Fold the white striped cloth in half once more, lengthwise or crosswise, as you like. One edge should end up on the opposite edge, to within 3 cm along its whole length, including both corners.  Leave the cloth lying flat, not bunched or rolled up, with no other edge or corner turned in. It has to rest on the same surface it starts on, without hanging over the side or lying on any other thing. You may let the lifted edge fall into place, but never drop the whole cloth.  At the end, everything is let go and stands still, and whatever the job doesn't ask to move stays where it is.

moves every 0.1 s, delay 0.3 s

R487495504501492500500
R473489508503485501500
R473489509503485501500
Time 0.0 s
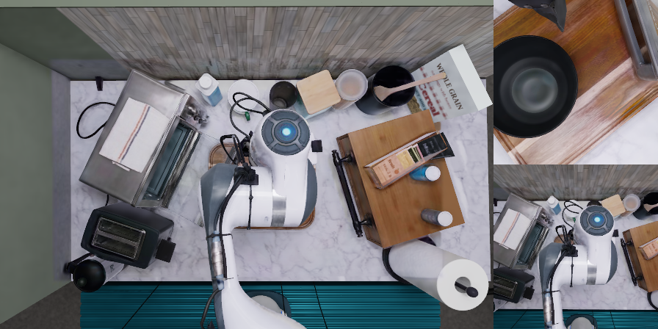C588 R508696257497600494576498435087e510603144

R467485512504482501492
R464482514504479501492
R472485512503483500492
R469484514504482500495
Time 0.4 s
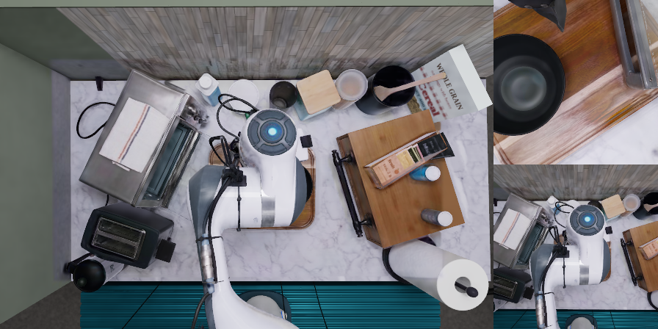C588 R502695258497600495583500444087e509603144

R467484515504479500495
R475487513503483500495
R471486515503481500495
R468485516503479500500
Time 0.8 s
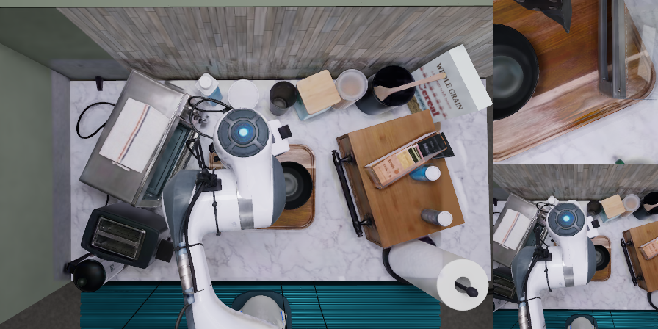C588 R492691260496600498591503459077e508603144

R474488514502482499500
R469487515503481499495
R466487515503478499500
R475489513502483499500
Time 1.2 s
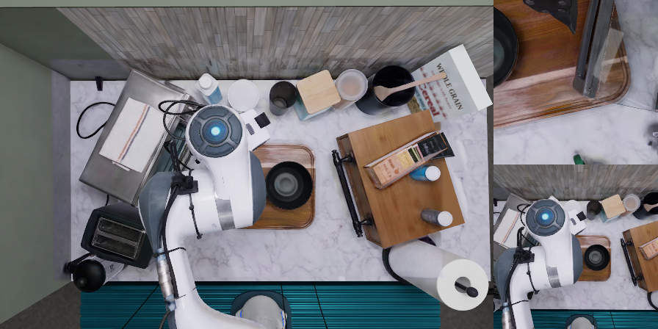C588 R483687263495600501597505477071e507603145

R472489514503481499500
R469489515503478499500
R462489517504475499492
R457490519505473499492
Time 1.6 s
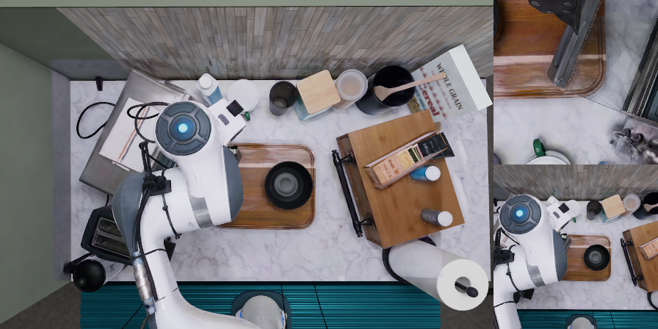C588 R473684266493600504600507495066e505604148

R456492520505473499488
R456494522505472499495
R457496523506472499491
R457497524506472499495
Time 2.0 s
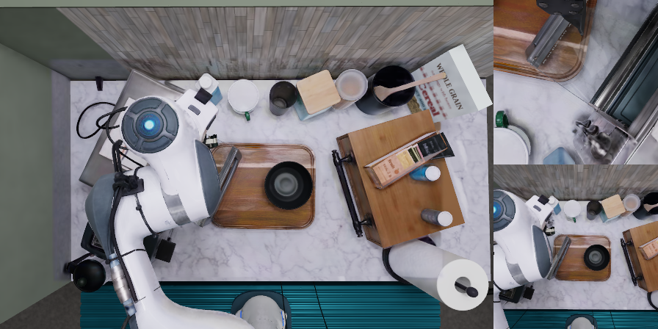C588 R461681268491599505598508519058e503605151

R457499524506473499491
R456500524506473499500
R455501524507473499492
R455502525507472499500
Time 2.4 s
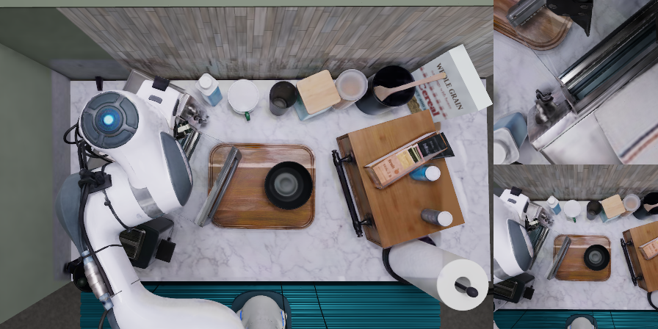C588 R447681272488599507589508545049e499608156

R458502523506474499492
R463502522506477499500
R468501521505481499500
R479499517504487499500
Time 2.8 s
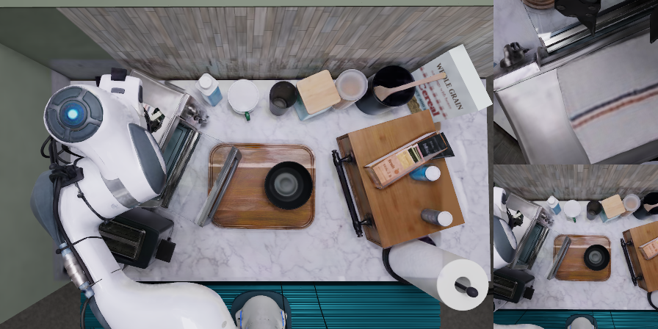C588 R433682276485599508574506567041e496612162

R483498515504489499500
R486498513504489499500
R487497511503490499500
R488498511503491499500
